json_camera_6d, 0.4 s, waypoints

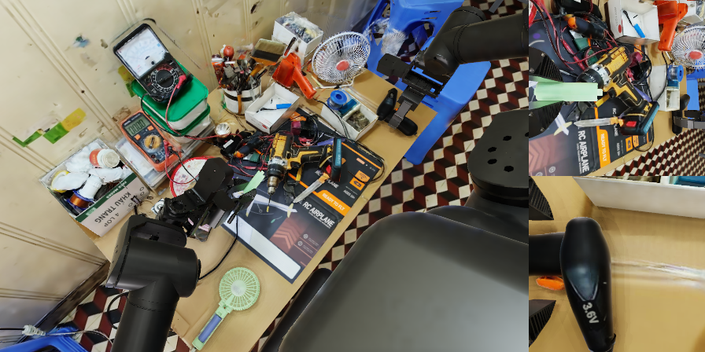R 416 -181 989, 0 40 92, 61 -73 32, 79. L -42 34 751, 55 -21 81, 68 67 -29, 20. Camera 856, 0 -39 -92
{"right": {"position": [0.416, -0.181, 0.989], "rotation": [-0.796, -0.556, 0.241, 0.606, -0.729, 0.319], "gripper": 0.079}, "left": {"position": [-0.042, 0.034, 0.751], "rotation": [0.489, -0.709, -0.507, 0.681, 0.674, -0.286], "gripper": 0.020}}

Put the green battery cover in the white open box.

{"right": {"position": [0.394, -0.200, 0.918], "rotation": [-0.793, -0.561, 0.238, 0.610, -0.727, 0.317], "gripper": 0.080}, "left": {"position": [-0.042, 0.033, 0.752], "rotation": [0.490, -0.710, -0.506, 0.682, 0.674, -0.286], "gripper": 0.002}}
